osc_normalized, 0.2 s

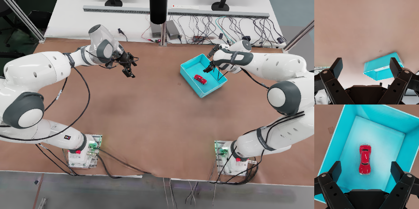R 584 -347 182, 24 32 -92, 81 -58 1, 88. L 439 171 301, -1 -44 -90, 100 -1 -1, 88. Camera -153 9 1127, 40 1 -92, 4 -100 1

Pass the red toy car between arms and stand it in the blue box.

[0.002, -0.003, -0.004, 0.004, 0.008, 0.002, -1.00, 0.000, 0.000, 0.000, 0.000, 0.000, 0.000, -1.00]
